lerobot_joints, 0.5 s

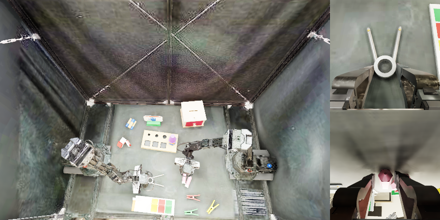R joints -11 20 33 56 53 -133, -71 -110 15, -66 11 -74, -16 -99 -1, 33. L joints -30 10 54 -62 -25 36, -115 112 12, 2 -68 -74, -100 -2 -1, 38. Camera -231 -4 1239, 44 2 -90, 3 -100 -1
{"right_j1.pos": -10.6, "right_j2.pos": 20.4, "right_j3.pos": 32.5, "right_j4.pos": 55.7, "right_j5.pos": 53.2, "right_j6.pos": -133.3, "right_grip.pos": 62, "left_j1.pos": -29.9, "left_j2.pos": 9.7, "left_j3.pos": 54.1, "left_j4.pos": -62.1, "left_j5.pos": -24.8, "left_j6.pos": 35.6, "left_grip.pos": 71}

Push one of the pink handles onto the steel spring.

{"right_j1.pos": -10.6, "right_j2.pos": 20.7, "right_j3.pos": 32.3, "right_j4.pos": 55.3, "right_j5.pos": 53.6, "right_j6.pos": -132.6, "right_grip.pos": 0, "left_j1.pos": -29.6, "left_j2.pos": 7.5, "left_j3.pos": 53.8, "left_j4.pos": -68.0, "left_j5.pos": -23.2, "left_j6.pos": 42.2, "left_grip.pos": 0}
